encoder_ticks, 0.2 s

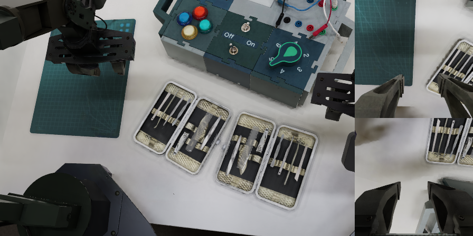R joints 37 -13 56 -3 46 -127, 172 -171 122, 0 -1 -100, 24 97 -1, 42. L joints -7 -2 45 0 47 -7, 268 258 124, -1 0 -100, -1 -100 0, 42. Camera -4 -1 712, 28 19 -94, 5 -98 -18
2464,1895,2689,2017,2570,602,42,1970,2025,2555,2046,2577,1971,42

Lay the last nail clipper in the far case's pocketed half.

2453,1902,2683,2019,2572,597,42,1976,2029,2553,2045,2576,1972,43
